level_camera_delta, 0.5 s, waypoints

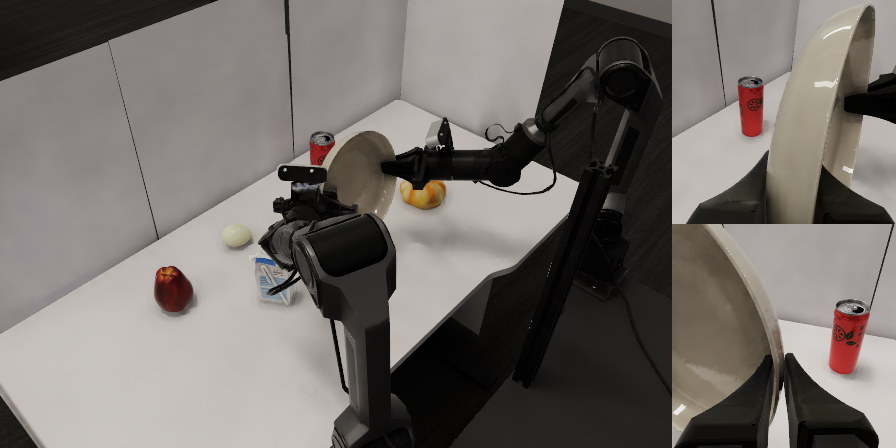R 101 711 940, -94 21 28, 30 10 95, 7. L -18 696 837, 26 31 92, 97 -10 -24, 18. Camera 909, 0 68 74, 100 0 0

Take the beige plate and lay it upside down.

R562491531501516501533 L497501499500499503482
